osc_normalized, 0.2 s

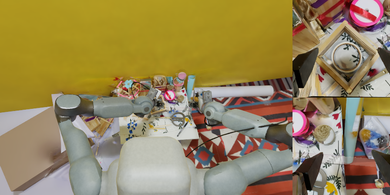R 474 -294 132, 52 6 -85, 12 -99 0, 75. L 500 -55 115, 45 -29 -84, -54 -84 0, 85. Camera 9 9 1287, 40 1 -92, -2 -100 -2

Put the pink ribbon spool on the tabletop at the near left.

[-0.004, -0.009, -0.009, -0.001, 0.005, -0.003, -0.49, 0.038, -0.097, -0.008, 0.000, 0.000, 0.000, -0.69]
